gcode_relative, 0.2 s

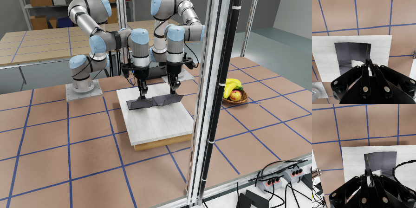R 592 -86 240, -1 0 -100, -100 5 1, 12. L 602 77 242, -1 0 -100, 100 -5 -1, 9. Camera 1498 -334 815, -78 28 -55, 34 94 0

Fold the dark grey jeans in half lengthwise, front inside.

T1 G91 G1 X4.7 Y-0.7 Z-7.6 A0.0 B0.0 C0.0 S0.3
T2 G91 G1 X5.0 Y-0.1 Z-8.2 A0.0 B0.0 C0.0 S0.0
